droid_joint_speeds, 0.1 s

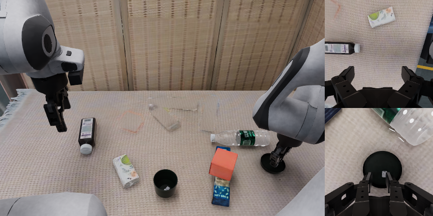R joints 20 3 -39 -163 13 165 -113, 333 -372 47, 0 3 -100, 61 -79 -2, 26. L joints 5 -39 2 -157 1 117 43, 327 290 281, 0 0 -100, -99 -14 0, 85. Camera -156 42 725, 75 -3 -66, -4 -100 0

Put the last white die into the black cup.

[0.01, 0.01, 0.00, 0.01, 0.02, 0.01, -0.01, 0.69, 0.00, 0.00, 0.00, 0.00, 0.00, 0.00, 0.00, 0.01]
